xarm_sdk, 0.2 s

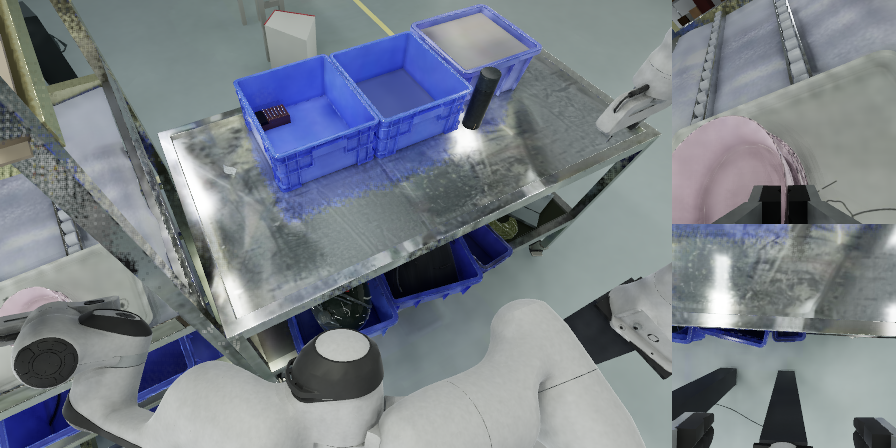R 325 -248 316, -2 2 -100, 2 -100 -2, 78. L 537 961 178, 70 27 -66, -3 -91 -41, 4. Camera 64 586 881, 48 -25 -84, -45 -89 0
right.set_servo_cartesian([325.1, -248.1, 316.1, -178.7, 1.1, 1.1])
right.set_gripper_position(850)
left.set_servo_cartesian([537.3, 961.4, 177.5, -148.4, -39.2, -22.9])
left.set_gripper_position(39)

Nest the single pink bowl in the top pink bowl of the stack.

left.set_servo_cartesian([535.2, 962.3, 178.3, -148.6, -38.9, -22.4])
left.set_gripper_position(0)
